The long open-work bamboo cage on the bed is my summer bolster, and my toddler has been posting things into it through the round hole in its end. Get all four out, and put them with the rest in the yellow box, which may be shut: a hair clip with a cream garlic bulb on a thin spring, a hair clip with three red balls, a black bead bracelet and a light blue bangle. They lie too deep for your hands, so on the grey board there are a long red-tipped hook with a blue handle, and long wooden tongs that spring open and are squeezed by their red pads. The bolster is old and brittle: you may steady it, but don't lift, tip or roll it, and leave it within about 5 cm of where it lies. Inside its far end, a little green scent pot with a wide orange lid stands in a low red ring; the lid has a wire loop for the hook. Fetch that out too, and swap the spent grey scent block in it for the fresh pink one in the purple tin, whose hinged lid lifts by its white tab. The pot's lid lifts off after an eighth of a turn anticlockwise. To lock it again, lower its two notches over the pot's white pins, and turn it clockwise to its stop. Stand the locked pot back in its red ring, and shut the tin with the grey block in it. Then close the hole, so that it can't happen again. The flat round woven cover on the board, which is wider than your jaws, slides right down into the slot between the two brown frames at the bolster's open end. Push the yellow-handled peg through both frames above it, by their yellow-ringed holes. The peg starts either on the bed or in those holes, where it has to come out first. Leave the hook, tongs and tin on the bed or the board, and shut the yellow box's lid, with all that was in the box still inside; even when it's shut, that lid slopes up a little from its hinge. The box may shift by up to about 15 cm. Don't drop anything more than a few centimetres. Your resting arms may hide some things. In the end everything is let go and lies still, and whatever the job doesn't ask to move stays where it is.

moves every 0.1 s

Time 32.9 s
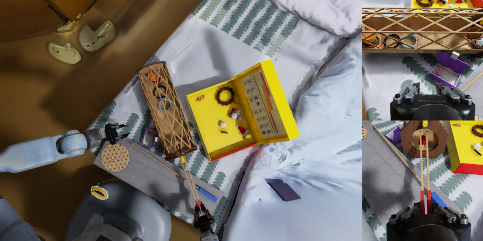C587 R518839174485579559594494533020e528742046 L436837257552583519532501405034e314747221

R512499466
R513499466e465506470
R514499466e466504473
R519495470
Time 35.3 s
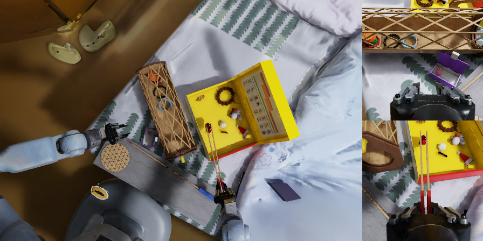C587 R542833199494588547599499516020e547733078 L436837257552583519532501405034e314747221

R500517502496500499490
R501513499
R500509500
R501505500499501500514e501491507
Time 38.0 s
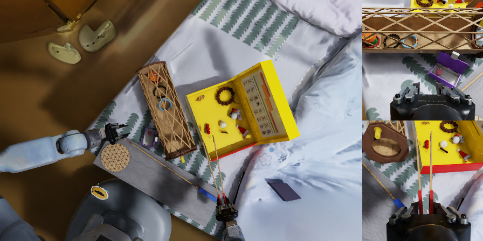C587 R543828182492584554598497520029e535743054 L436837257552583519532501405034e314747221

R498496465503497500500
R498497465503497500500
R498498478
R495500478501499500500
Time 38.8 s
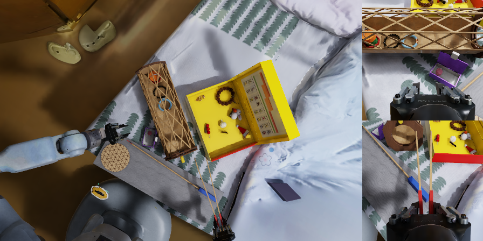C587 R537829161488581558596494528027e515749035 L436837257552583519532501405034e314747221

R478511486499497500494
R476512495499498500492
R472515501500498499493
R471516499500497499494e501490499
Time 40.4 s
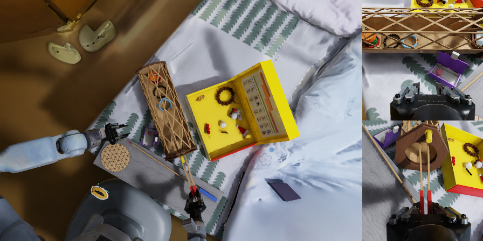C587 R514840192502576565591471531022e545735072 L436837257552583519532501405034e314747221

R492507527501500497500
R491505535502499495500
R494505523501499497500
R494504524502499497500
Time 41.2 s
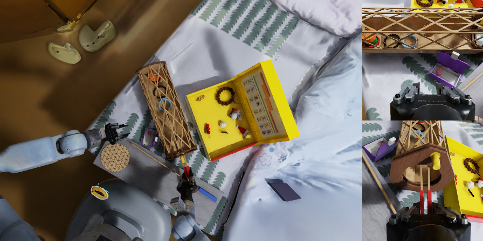C587 R507843215509572569587461530022e552732110 L436837257552583519532501405034e314747221

R496506524501500497500
R494505525
R496505519501500498500
R498503516
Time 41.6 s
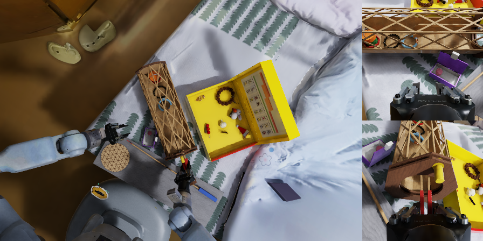C587 R505845223510571570586458530022e550734121 L436837257552583519532501405034e314747221

R498503511
R500502509
R499503508
R498503508
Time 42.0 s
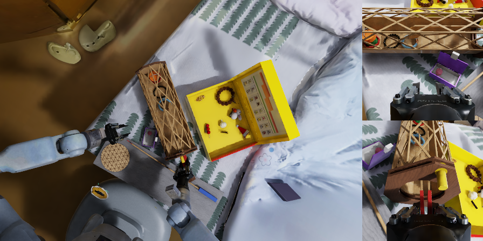C587 R504846226510571570586458530022e550735125 L436837257552583519532501405034e314747221

R499503507
R500502507
R499503507
R500502505
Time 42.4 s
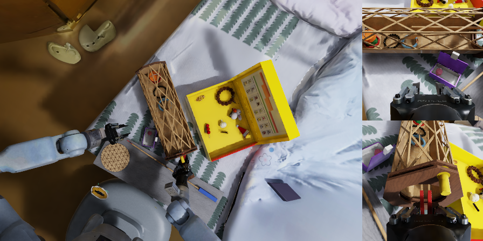C587 R503847229511571570586458530022e549736128 L436837257552583519532501405034e314747221

R501501503
R501500501
hold
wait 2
R501501501499501499500
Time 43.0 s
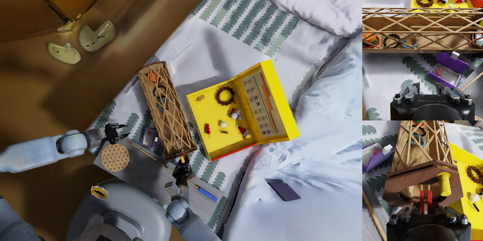C587 R503847229511571570586458529022e549736128 L436837257552583519532501405034e314747221

R503503502
R504506503499501499500
R505509502498501499500
R504508502
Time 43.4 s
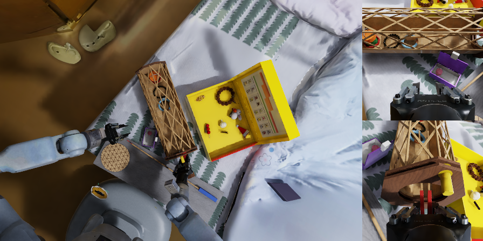C587 R504849229513572568586457529022e548737130 L436837257552583519532501405034e314747221

R504506502
R502503501500500500490
hold
R500501500500500500479
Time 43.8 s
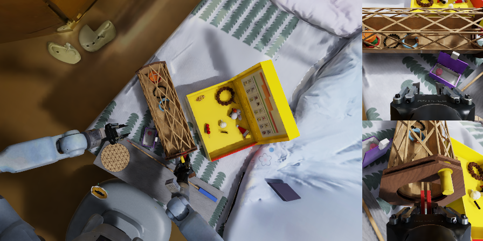C587 R505850230513572568586457529019e548738131 L436837257552583519532501405034e314747221

R501501500500500500481
R501501500500500500481
R501501500499500500481
R499495499
R496490498501499500490
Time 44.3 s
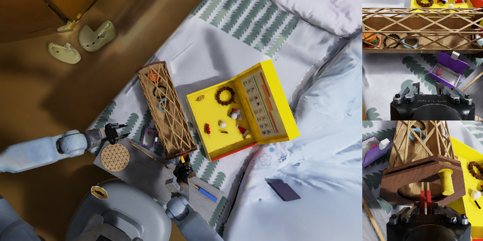C587 R504850230513572568586458529019e548737131 L436837257552583519532501405034e314747221

R494486498
R495485498
R498490499
R500495501
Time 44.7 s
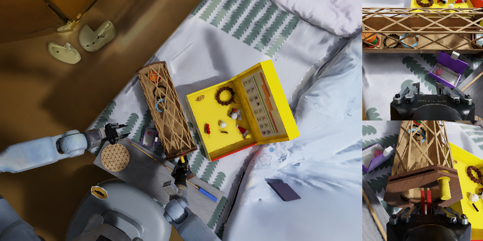C587 R502846229512572569586458529019e549735129 L436837257552583519532501405034e314747221

hold
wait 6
R503498493
R506497486500500501490
R508497474
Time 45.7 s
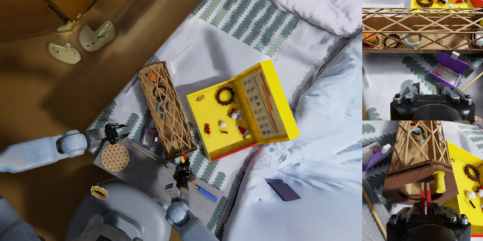C587 R505844225512571569586457529019e550734124 L436837257552583519532501405034e314747221

R509495468499500502490
R507496471498500503490
R508495472
R510495468499500502490
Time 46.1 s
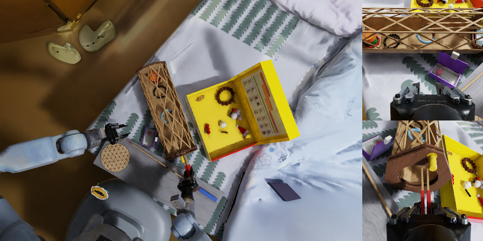C587 R510842214511572568587460529019e551732109 L436837257552583519532501405034e314747221

R508497469
R508495470
R509494468499500502490
R508496470498500503490
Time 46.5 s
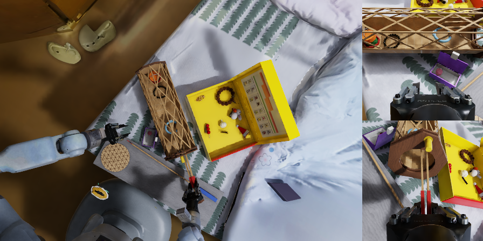C587 R514841201509574567587462530019e550731089 L436837257552583519532501405034e314747221

R508496471
R510496468
R509499468
R509498469
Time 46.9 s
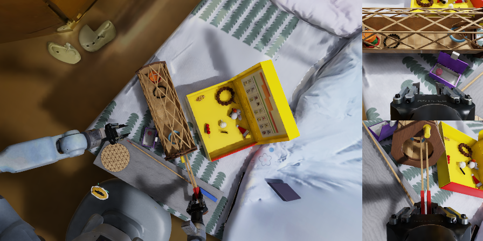C587 R518839188509574567587462531019e541736065 L436837257552583519532501405034e314747221

R510498468
R510499468
R510498468
R511499465
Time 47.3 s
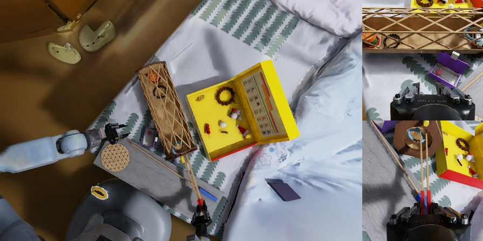C587 R522839177508574567587462531019e525746043 L436837257552583519532501405034e314747221

R511500466
R511500466
R512500465
R512500466
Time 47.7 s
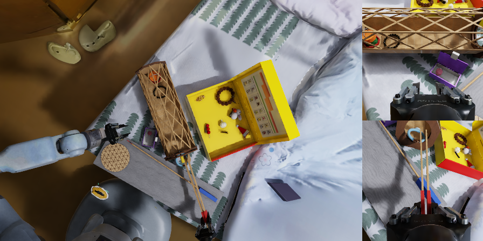C587 R527838162508574567588463530019e508745030 L436837257552583519532501405034e314747221

R518494474497502505490
R523488482495502510490
R533479498495502512490e514507508
R535477508494502515490e532508519
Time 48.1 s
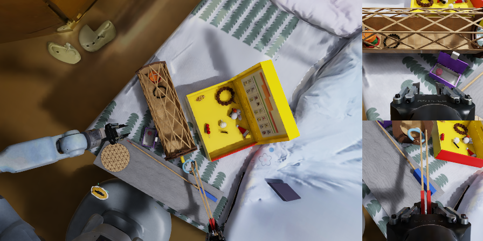C587 R535833157497579561593480530019e507744030 L436837257552583519532501405034e314747221

R537478518495501510490
R537485519496501506490
R525491515497501504490
R525496517498502500490
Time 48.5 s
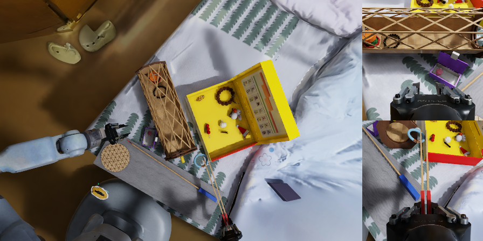C587 R546827163491581558595489530019e519744038 L436837257552583519532501405034e314747221

R525500522498501498490
R525501523
R526502523499501497490
R527503524499501495490
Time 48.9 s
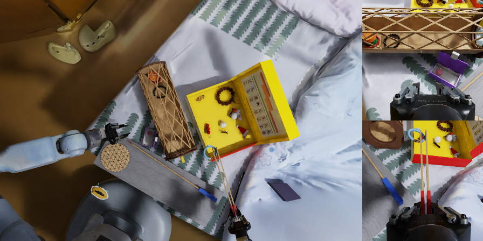C587 R556828172495583556595487529019e529742047 L436837257552583519532501405034e314747221

R525503524498500495490
R524506524497501496490
R525508526496501495490
R514505516497500497490
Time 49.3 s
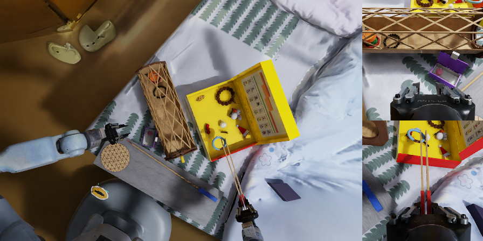C587 R567829183502585553594480529019e539738060 L436837257552583519532501405034e314747221

R503508508494500498490
R498514506491500498490
R495515508493499498490
R497515502496500499490
